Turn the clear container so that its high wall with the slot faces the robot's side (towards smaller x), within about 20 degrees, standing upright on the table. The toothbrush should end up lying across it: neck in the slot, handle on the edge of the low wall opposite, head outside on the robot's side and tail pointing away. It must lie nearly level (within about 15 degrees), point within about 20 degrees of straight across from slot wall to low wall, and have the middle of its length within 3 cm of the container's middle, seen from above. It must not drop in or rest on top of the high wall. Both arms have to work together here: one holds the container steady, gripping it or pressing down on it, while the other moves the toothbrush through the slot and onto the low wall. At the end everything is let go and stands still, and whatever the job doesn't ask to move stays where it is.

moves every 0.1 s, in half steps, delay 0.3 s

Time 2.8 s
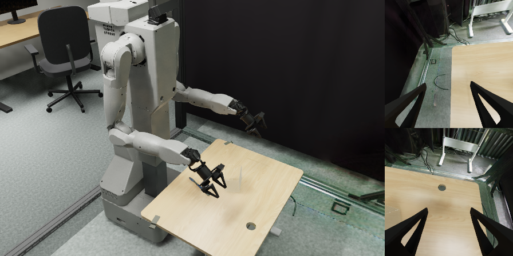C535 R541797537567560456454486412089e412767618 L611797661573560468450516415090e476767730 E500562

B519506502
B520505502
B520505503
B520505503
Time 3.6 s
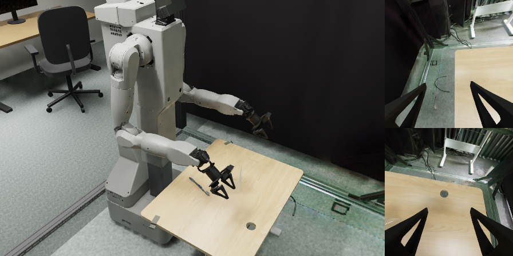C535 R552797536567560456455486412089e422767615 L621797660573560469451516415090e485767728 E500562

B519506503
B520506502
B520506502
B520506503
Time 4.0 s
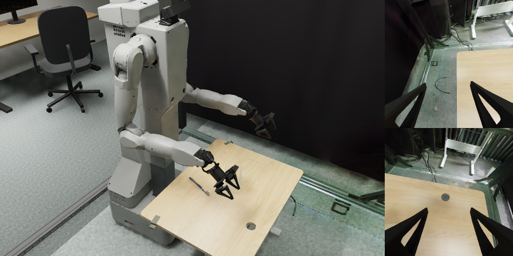C535 R557797535567560457455486412089e427767614 L625797660574560470451516414090e489767727 E500562

B520506503
B519506503
B519505503
B519505503
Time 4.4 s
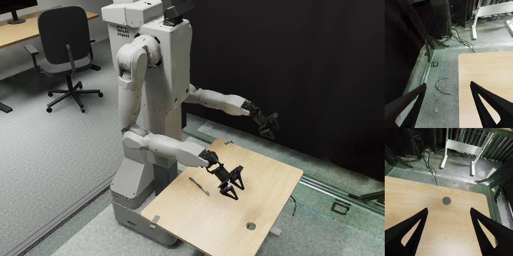C535 R563797534568560457456486411089e432767612 L631797659574560470452516414090e494767726 E500562

B520505503
B520506503
B520506502
B515505502
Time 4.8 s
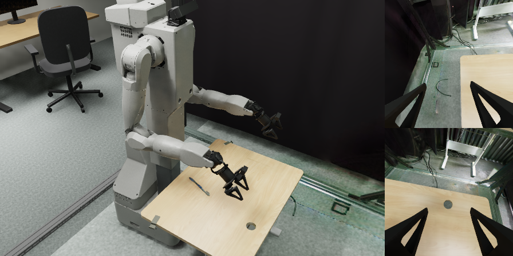C535 R568797534568560458456486411089e437767611 L635797659574560470452516414090e498767725 E500562

B510503501
B505502501
hold
hold
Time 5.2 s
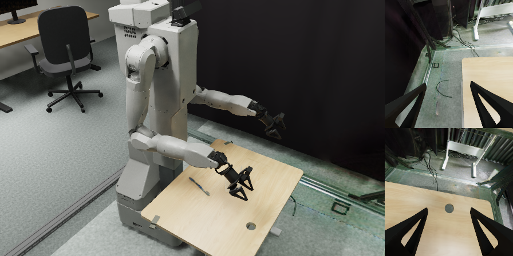C535 R573797533568560458457486411089e441767610 L639797659574560471452516414090e501767724 E500562

hold
R498494508501492502460
R495490516503484505460
R486480525505470509461
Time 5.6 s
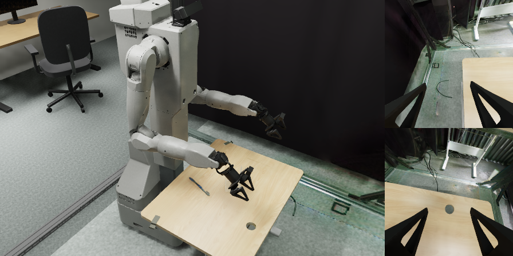C535 R573797533568560458457486411089e441767608 L639797659574560471452516414090e502767724 E500562

R482474530503462510481
R474468537502456512500
R471468538502452517500
R468468551502448521500
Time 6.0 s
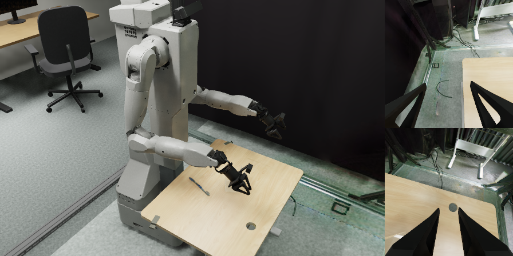C535 R572794539572564473474488404035e435765600 L639797659574560471453516414090e502767724 E500562

R465466562503446523500e455444370
R456472583503450530500e464444383
R447478601504456537500e475444391
R427516596505486538500e464356285
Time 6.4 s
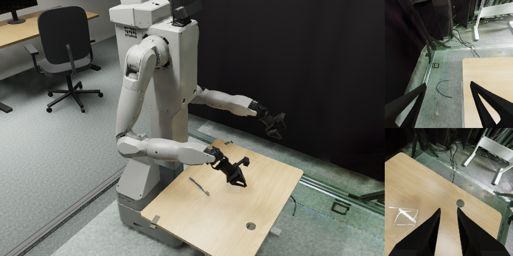C535 R567791549569573496505491401035e426759582 L639797659574560471453516414090e502767724 E500562

R463508567503500526500e497356295
R452530567502520533500e526344291
R439544569503532539500e539362323
R425558576506544545500e539404377
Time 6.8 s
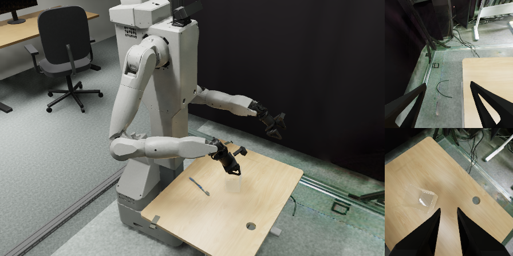C535 R561789566557581512523497403035e423750564 L639797659574560471453516414090e502767724 E500562

R416568568507548546500e530436420
R414572560507550546500e524462451
R420566554507542542500e521472464
R432554543505534534500e521476471
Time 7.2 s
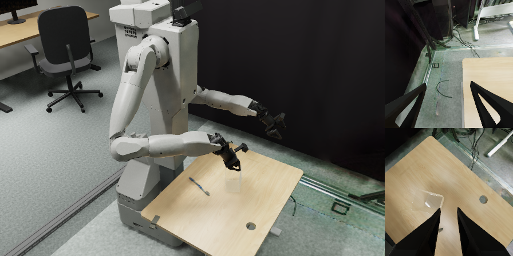C535 R562790574553584508514501401035e426741550 L639797659574560471453516414090e502767724 E500562

R453534527502522524500e515482478
R481508508499510512500
R503492494
R506490490
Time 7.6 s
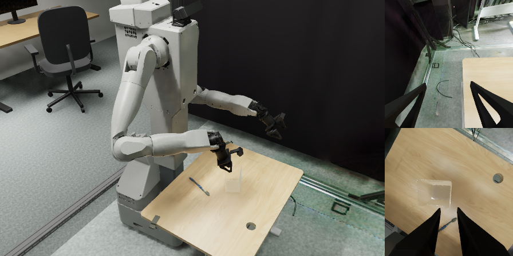C535 R550801583536593504495506400035e428738546 L639797659574560471453516414090e502767724 E500562

R503496496
R503496496
R502496499
R502496499
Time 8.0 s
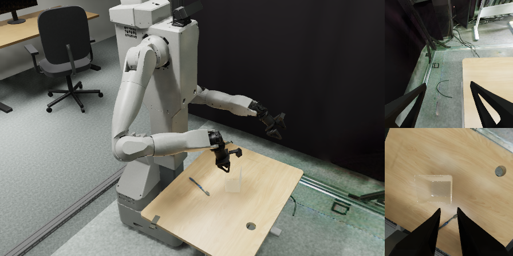C535 R550800582536593502494505400035e429737545 L639797659574560471453516414090e502767724 E500562

hold
hold
hold
R517510493500496500500
R533520489502494499500
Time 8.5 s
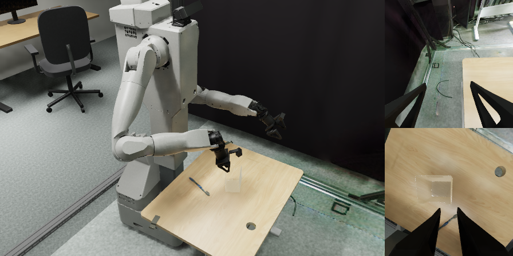C535 R551800582536593503494505400035e431737544 L639797659574560471453516414090e502767724 E500562

R541550487e549492485
R538572498e553496490
R529574503
R528558494
R518542499
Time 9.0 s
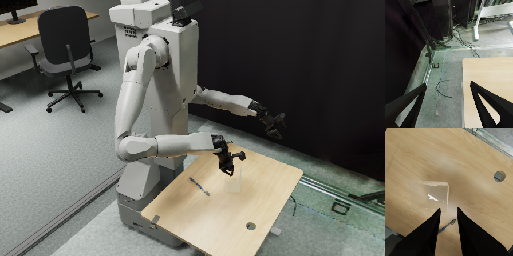C535 R556810580536593503496505400035e436737544 L639797659574560471453516414090e502767724 E500562

R505538509e528492492
R505524509e525484484
R510508497
R513496486
